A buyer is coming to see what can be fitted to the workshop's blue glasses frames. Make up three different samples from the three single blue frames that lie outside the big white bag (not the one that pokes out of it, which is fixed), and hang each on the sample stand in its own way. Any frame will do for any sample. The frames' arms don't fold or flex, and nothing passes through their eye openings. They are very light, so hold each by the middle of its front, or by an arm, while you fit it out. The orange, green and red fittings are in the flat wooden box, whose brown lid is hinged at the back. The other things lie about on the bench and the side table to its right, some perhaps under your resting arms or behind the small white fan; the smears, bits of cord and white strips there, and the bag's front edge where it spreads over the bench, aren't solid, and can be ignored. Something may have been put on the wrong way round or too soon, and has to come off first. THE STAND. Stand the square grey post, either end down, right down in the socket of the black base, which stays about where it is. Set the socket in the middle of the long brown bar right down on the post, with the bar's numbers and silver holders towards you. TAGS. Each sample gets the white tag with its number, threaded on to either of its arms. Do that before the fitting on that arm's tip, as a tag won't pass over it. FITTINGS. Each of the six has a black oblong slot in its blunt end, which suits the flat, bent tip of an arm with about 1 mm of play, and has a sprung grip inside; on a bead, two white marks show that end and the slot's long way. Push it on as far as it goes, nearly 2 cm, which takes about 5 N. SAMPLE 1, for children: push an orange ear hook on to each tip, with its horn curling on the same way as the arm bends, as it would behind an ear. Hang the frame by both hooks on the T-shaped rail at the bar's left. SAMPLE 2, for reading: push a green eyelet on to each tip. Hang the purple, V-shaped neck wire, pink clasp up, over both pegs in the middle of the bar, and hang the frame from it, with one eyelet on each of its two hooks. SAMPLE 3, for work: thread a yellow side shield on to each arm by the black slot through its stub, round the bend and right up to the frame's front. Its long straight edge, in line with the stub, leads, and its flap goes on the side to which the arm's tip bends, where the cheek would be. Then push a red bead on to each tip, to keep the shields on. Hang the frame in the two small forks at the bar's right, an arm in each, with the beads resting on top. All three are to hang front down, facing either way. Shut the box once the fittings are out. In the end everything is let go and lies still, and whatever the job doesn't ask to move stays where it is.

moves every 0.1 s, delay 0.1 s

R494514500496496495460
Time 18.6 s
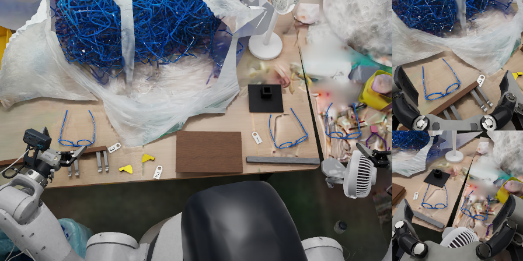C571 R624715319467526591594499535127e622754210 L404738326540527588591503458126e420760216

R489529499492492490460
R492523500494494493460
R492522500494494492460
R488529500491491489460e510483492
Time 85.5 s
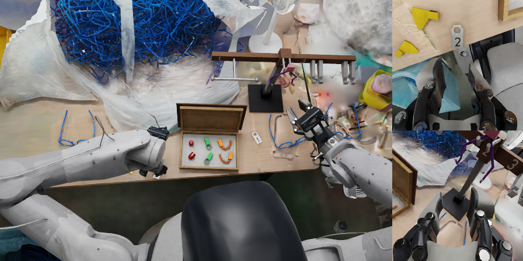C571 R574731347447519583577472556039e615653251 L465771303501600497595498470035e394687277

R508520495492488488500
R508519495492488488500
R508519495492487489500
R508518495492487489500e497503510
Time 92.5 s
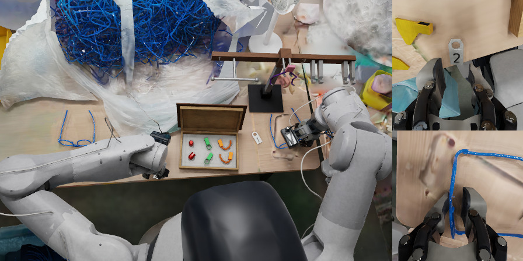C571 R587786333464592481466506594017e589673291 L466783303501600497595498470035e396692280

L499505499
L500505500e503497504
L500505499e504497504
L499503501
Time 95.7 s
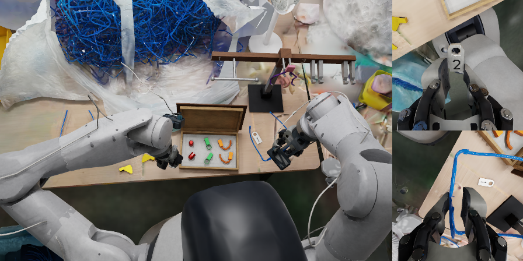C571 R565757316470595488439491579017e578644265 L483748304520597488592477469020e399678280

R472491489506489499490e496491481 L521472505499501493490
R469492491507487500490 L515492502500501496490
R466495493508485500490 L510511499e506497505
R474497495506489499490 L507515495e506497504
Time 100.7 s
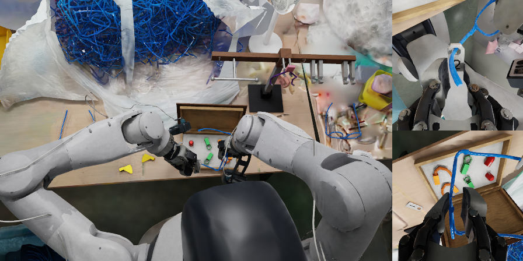C571 R522761316473596505406473522017e568644265 L501755301560575472578438502020e397687281

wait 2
L500499500500500500517
L499499500500500500517
L491488504500500500513
L482478509
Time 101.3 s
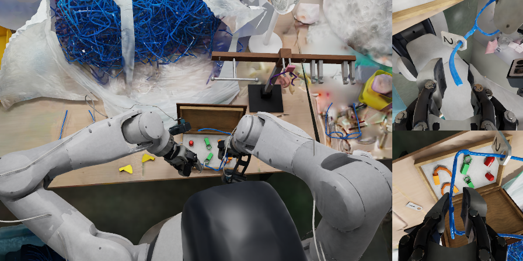C571 R522761316473596505406473522017e568644265 L500755301560574471578437502034e397687280

L482477512503502500500
L486481510504505501500
R514498505507499499490 L495491504506511501500
R528496510513497499490 L501499502508514500500
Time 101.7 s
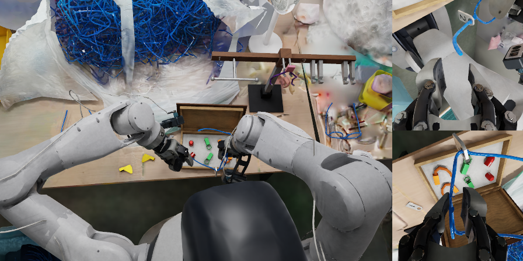C571 R522761316473596505406473522017e568644265 L494748303559575469578438498035e395684277

R526496506509498499490e518494489 L503501499505510500500
R526496508509498499490e519496491 L503502500504510501500
R530495513513497499490 L503504499506514501500
R525496510510499499490 L503503500505511501500e507503509
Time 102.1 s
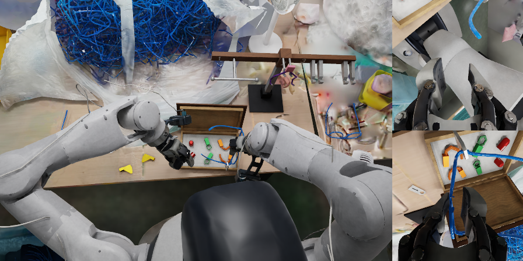C571 R532759321473594522405470511017e574641260 L495748303552578466576439476035e398683281

R525495510510498500490 L503502501505511501500e508503509
R530493514513495501490 L504503500506514500500
R525496510509498500490 L503503499504510500500
R524496511509498501490 L503503501504511501500
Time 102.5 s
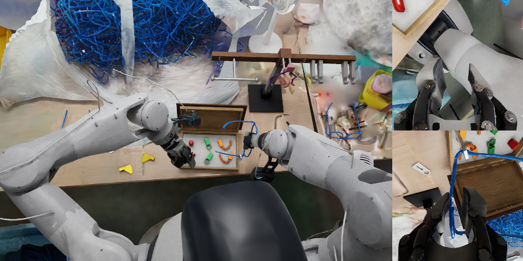C571 R542756327471589536405469501017e580640256 L496750303545582464571443458035e402683285

R527493516514494502490e524503496 L504505502507516501500
R530493519515494504490e529505498 L505505502508518501500
R525494518514494506490 L505504502508517501500
R521496521512494507490 L505503504508517500500
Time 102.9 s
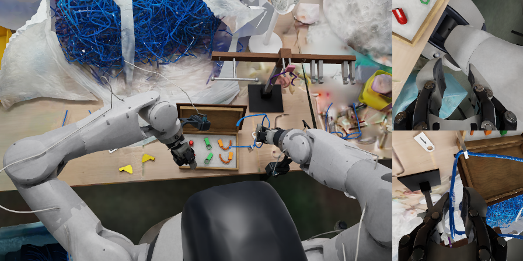C571 R551753334463578550407466484017e588642255 L497752303535586462560448438035e407682289

R517497524511494508490 L505503504508518500500
R512499515506497504490 L505504505508517501500
R507502504 L505504505508517501500
L505504505508518501500e518488507
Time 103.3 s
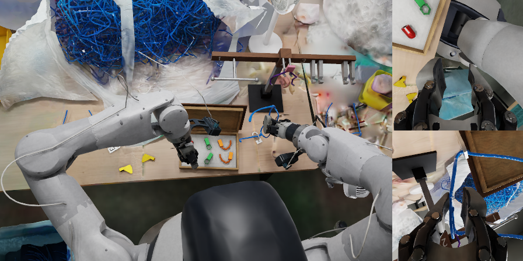C571 R557751341453568556412461474017e596645259 L498754305525590465541457420035e413681293

L505503505508518501500e519486506
L503504507508517502500
L504505507508517501500
L504505507508517501500
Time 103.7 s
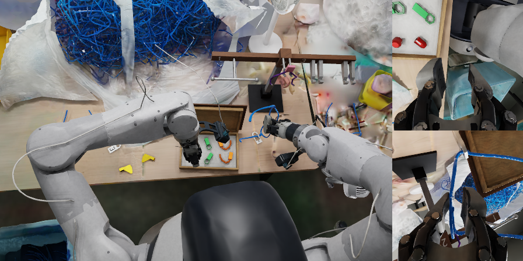C571 R557751341453568556412461474017e596645259 L500756307515594470519467407035e420677296

L505504507507517501500
L506503508507517501500e517488503
L505503508508517501500e516486502
L503504509509518501500
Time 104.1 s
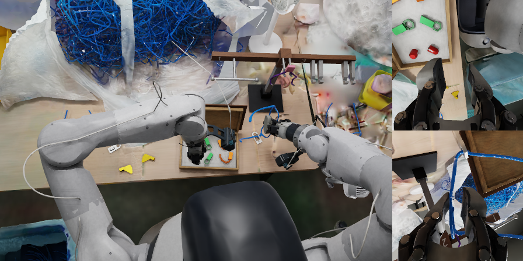C571 R557752341453569556412461474017e596645259 L502759310507597477495478403035e426676298

L504505508508518501500
L505505507507517501500
L506504508507517501500
L505505508507518500500
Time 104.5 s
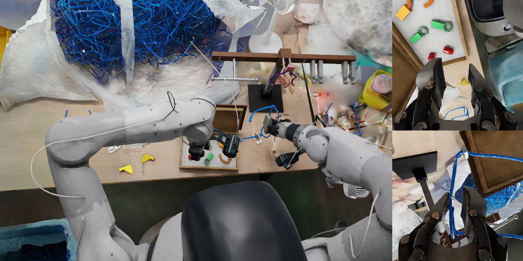C571 R557752341453569556412461474017e596645259 L503761315501599488470489405035e430674299

L506505508507518500500
L506506508507517501500e507502503
L506506508507517501500
L505506508506518501500
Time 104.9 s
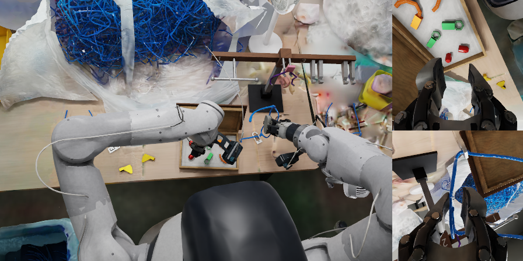C571 R557752341453569556412461474017e596645259 L504762319499600499449498414035e432675300

L506506508506518501500
L506506509507517500500
L506506509507517500500
L505506509506517501500
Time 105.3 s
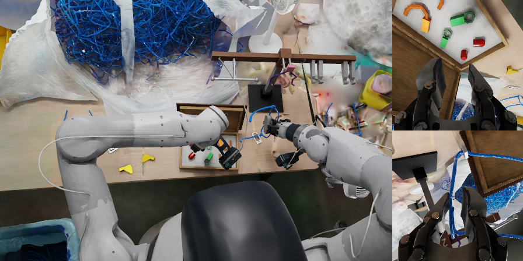C571 R557752341453569556412461474017e596645259 L506765325498599513426507433035e433679301

L505505510506517501500
L505505510506516500500
L501503512506514502500
L501503508504510501500e507486497
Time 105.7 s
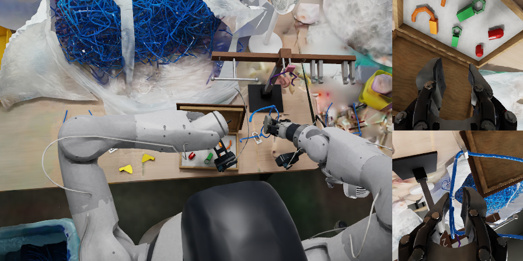C571 R557752341453569556412461474017e596645259 L508767329502598521413512452035e434678301

L501501508504508501500
L501501507503507501500
L501502505502506501500e506490498
L501503504502505500500e508487497
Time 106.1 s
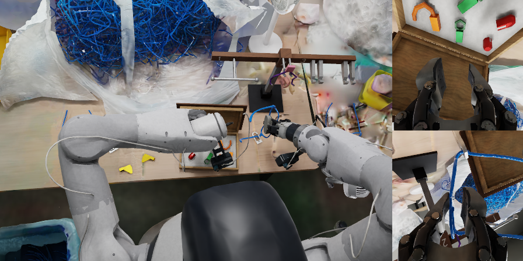C571 R557752341453569556412461474017e596645259 L509767333504596526407513465035e436675301

L500500507503505501500
L500500506503505501500
L501500504502503500500
Le509486496
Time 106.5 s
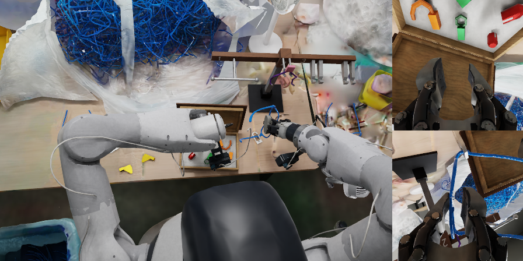C571 R557752341453569556412461474017e596645259 L509768335506596529405514473035e438672300

Le509486496
L498498502
hold
hold
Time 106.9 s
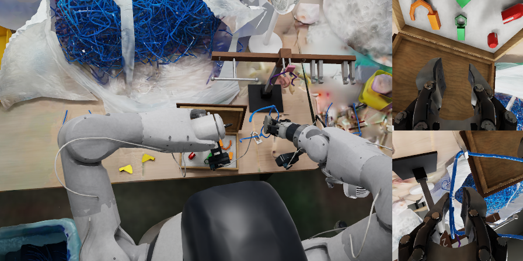C571 R557752341453569556412461474017e596645259 L509769335506596529405514473035e439669299

hold
L502512499500499500491
L502523499501497501491
L500527497500497501495e518503504
L500523497499498501500e518498501
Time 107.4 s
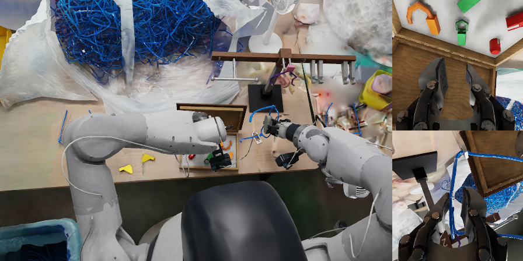C571 R557752341453569556412461474017e596645259 L510773336505595531405514471027e441671300

L497515501
L499510502
L500510500e511497499
L500511499e512495499
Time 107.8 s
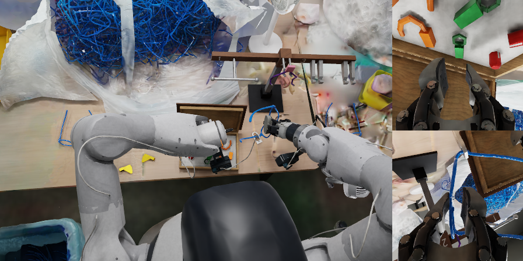C571 R557752341453569556412461474017e596645259 L510779335504595530406513469027e446671301

L498507502
L499506502
L500505500
L500506499e508498499
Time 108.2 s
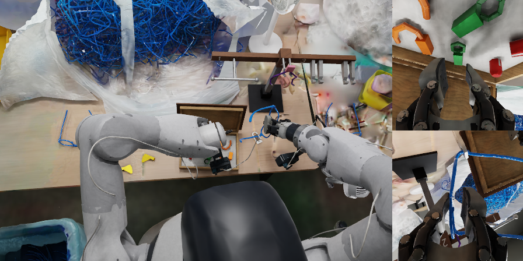C571 R557752341453569556412461474017e596645259 L510783335504595530406513469027e450671301

L500507500e509497499
L499503502
L499501502
hold
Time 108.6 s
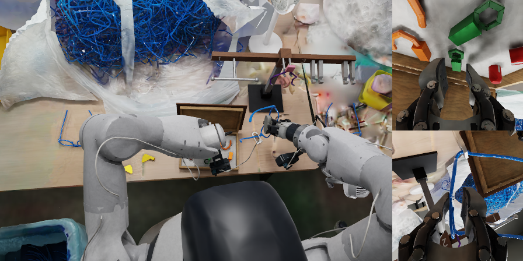C571 R557752341453569556412461474017e596645259 L510785334504596529406513469027e452671301

hold
hold
L500499500500499500473
L500499500500499500473
L501499501501500500486
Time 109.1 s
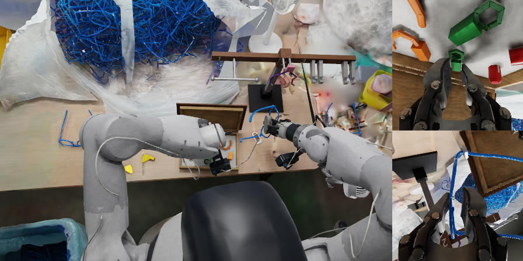C571 R557752341453569556412461474017e596645259 L510785334503596529406513469013e452671301

L501500501501500500488
L500500500500500500488
L500500499500500500488
hold
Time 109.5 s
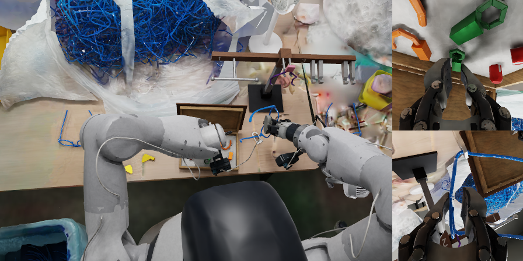C571 R557752341453569556412461474017e596645259 L510785335503595530406513469013e452670301

hold
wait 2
L500485500
L500470500
L501462502
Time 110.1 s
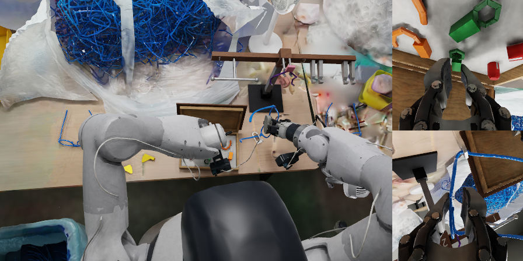C571 R557752341453569556412461474017e596645259 L509782334503595530406513469013e451668300

L503463498497501497490
L505464493494501494490
L504474496496500495490e493480488
L506479492493502494490e493483489
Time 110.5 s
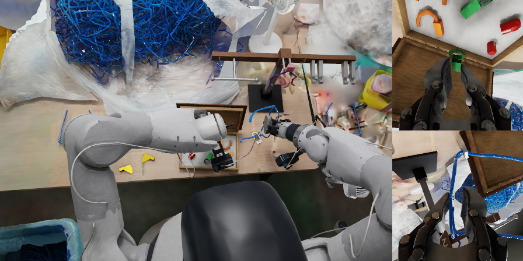C571 R557752341453569556412461474017e596645259 L511768332508597524406516469013e446661295

L507479486489503492490
L508475486488502489490
L509475485488502488490
L509476485487502489490e486494493
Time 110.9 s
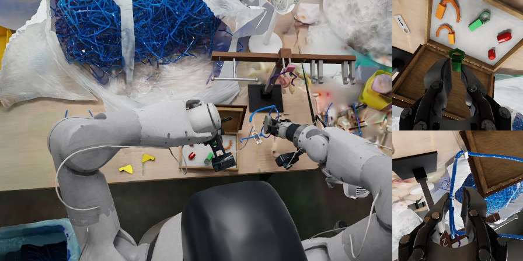C571 R557752341453569556412461474017e596645259 L515759325522597508408523470013e440657292

L510476485487502489490e490494493
L509476487488502489490
L508476486488502489490
L510476485487502489490
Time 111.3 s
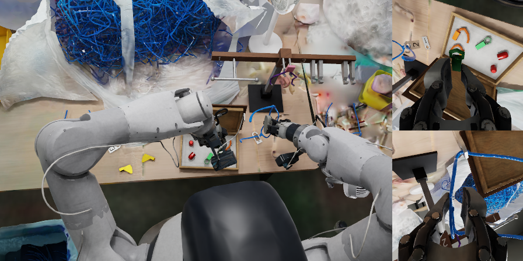C571 R557752341453569556412461474017e596645259 L519750318537592488411532468012e435656290

L510478484486502489490
R487495493505498503490 L508481487488502490490e494502500
R476491486510497505490 L507483489490501491490e497500499
R472491482509497505490 L504486492492501494490
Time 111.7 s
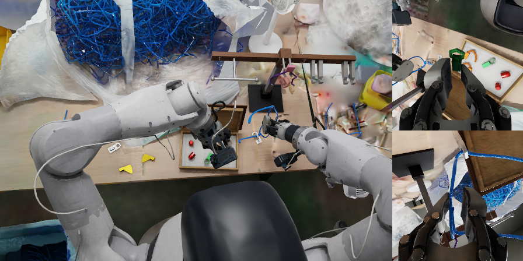C571 R554750340451564559413461470017e596645258 L523741311550581470415539464012e431657291

R483495489505498503490 L502492496496500496490
R493498496 L504491495495500495490
R498499500 L506488490491502493490
L507488492491502493490
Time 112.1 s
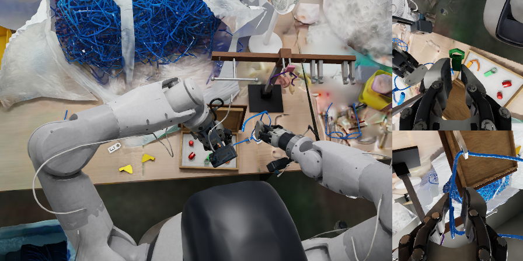C571 R549748336447559562415460466017e596645257 L525736307555574462417542462012e430658291

L503494498496500496490
L501502503
L501506505
L501507506e507501503
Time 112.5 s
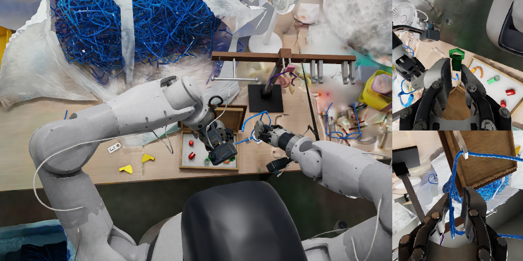C571 R548748336447559562415460466017e596645257 L526734307559569458419544461012e430660292

L500506504e507500502
L499506505
L500504505
L501505504
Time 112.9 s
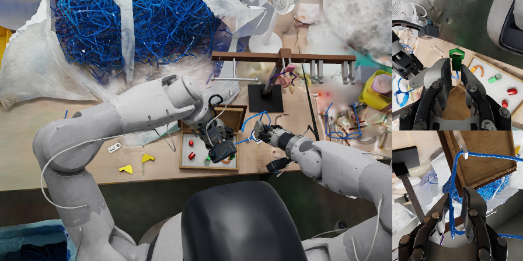C571 R548748336447558562415460465017e596645257 L527736309559569458419544461012e432660293

L500506503
L500504502
L500502501
hold
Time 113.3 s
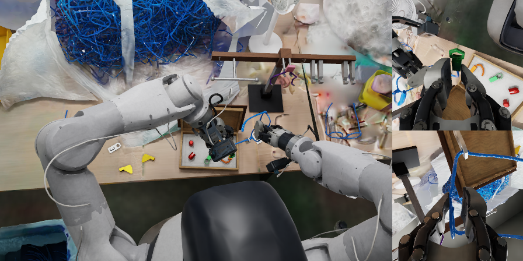C571 R548748336447558562415460466017e596645257 L527737310559569458419544460012e433661293

hold
L500505501498498499490
L501508503497497499490
L500508505497498499490
L501506506
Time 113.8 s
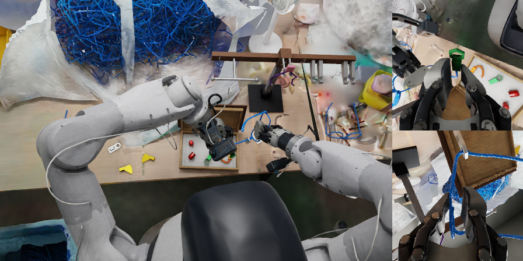C571 R548748336447558562415460466017e596645257 L527739310560567457421544458012e433663294

L501508506499502498490
L501508506498504496490
L500507505498502497490
L500507505499501498490
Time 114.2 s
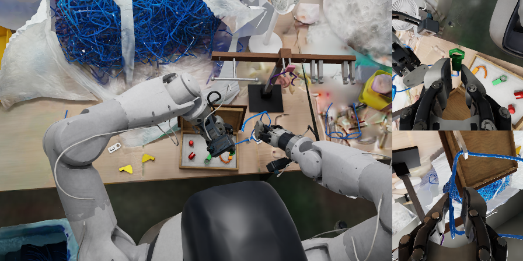C571 R548749336448559562415460466017e596645257 L528741312562564454421546459012e434667297

L500507504499502498490
L500508505499502497490
L500508505
L500508505500501499490
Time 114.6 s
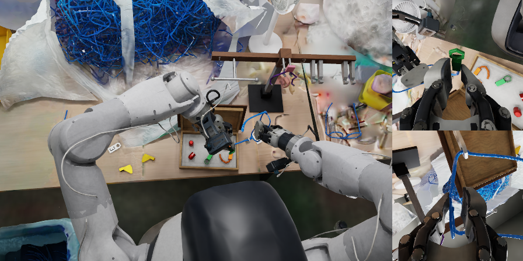C571 R548749336447558562415460466017e596645257 L528743314563561451422549461012e435670298

L499507504500502499490
L499505502
L499505502
L499504502
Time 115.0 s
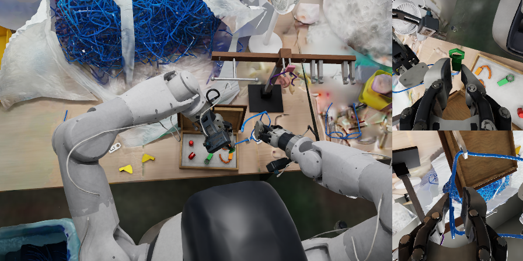C571 R548749336448559562415460466017e596645257 L528744315563559449422550462012e436672299

L499504502
L498504501
L498504501
L499503502
L499503502
L498504501
L498503501
L499503501
L499503502
L498503502
L498503501501499500515
L499503501501499500515
L499503501500500501511
R504502500
